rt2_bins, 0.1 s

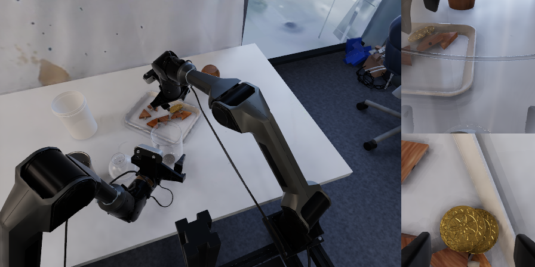R 503 -114 53, 26 -10 -96, 34 -92 19, 59. L 300 -44 53, 71 -61 -34, -65 -76 0, 82. Camera -119 -6 718, 56 -19 -81, -31 -95 0

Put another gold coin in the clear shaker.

0 128 128 125 129 128 128 105 128 128 128 128 128 128 71
